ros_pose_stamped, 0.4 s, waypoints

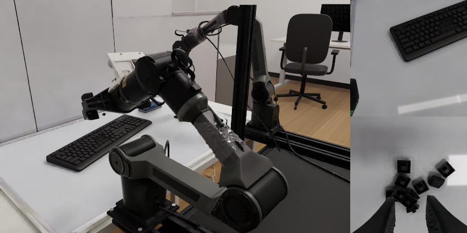R 339 -244 91, 4 0 -100, 2 -100 0, 26. L 103 291 253, 83 -11 -55, -15 -99 -4, 100. Camera -427 667 480, 61 -70 -36, -75 -66 0
right_pose: {position: {x: 0.3389, y: -0.2439, z: 0.0911}, orientation: {x: 1.000, y: 0.011, z: 0.020, w: 0.000}}
right_gripper: {position: 0.0261}
left_pose: {position: {x: 0.1028, y: 0.2911, z: 0.2534}, orientation: {x: 0.876, y: -0.079, z: 0.475, w: 0.017}}
left_gripper: {position: 0.1004}

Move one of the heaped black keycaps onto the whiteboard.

right_pose: {position: {x: 0.3566, y: -0.2372, z: 0.0685}, orientation: {x: 1.000, y: 0.002, z: 0.016, w: -0.004}}
right_gripper: {position: 0.0256}
